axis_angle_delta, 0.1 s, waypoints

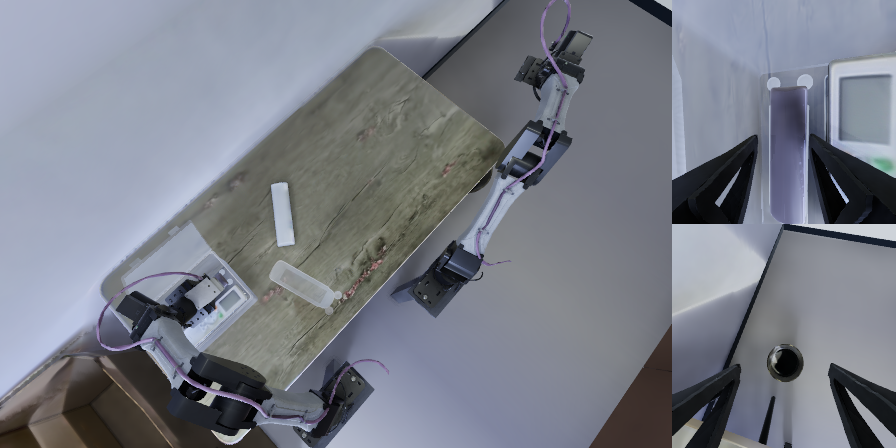R 178 -858 123, 18 -63 -76, -96 -27 0, 88. L 441 266 45, 23 -43 -87, -96 4 -27, 53. Camera 137 68 990, 18 -19 -96, -72 -69 0

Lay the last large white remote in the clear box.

right position: 0.0 0.0 0.1; rotation: -0.13 -0.63 0.76 0.6; gripper: 8.7
left position: 0.0 0.0 7.0; rotation: 0.03 1.00 0.06 0.4; gripper: 5.4
